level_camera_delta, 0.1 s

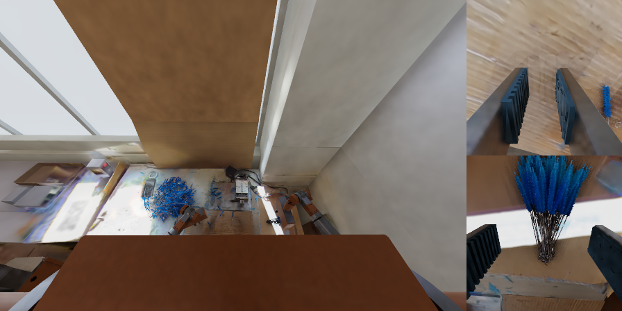R 294 908 262, 0 100 0, 10 0 -100, 70. L -248 950 242, 0 100 4, 91 -1 42, 21. Base. Camera 985, 0 75 66, 100 1 0

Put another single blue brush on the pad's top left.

R500500500500500500499 L549492495499483500501 B500500500
